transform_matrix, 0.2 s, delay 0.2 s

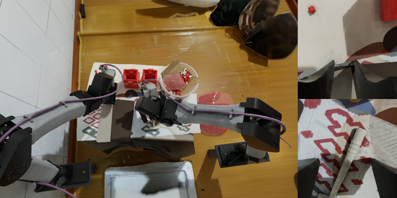R 239 -16 18, 52 18 -84, 32 -95 0, 87. L 335 183 18, 55 -15 -82, -28 -96 -1, 34. Camera 46 25 741, 33 -4 -94, -12 -99 0
right matrix: 0.793 0.320 0.518 0.239 0.266 -0.947 0.178 -0.016 0.548 -0.003 -0.837 0.018; gripper: 0.087
left matrix: 0.788 -0.281 0.547 0.335 -0.235 -0.960 -0.155 0.183 0.568 -0.007 -0.823 0.018; gripper: 0.034

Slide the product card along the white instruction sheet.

right matrix: 0.804 0.304 0.511 0.236 0.261 -0.953 0.156 -0.022 0.534 0.008 -0.846 0.008
left matrix: 0.805 -0.288 0.519 0.288 -0.246 -0.957 -0.151 0.184 0.540 -0.006 -0.841 0.010
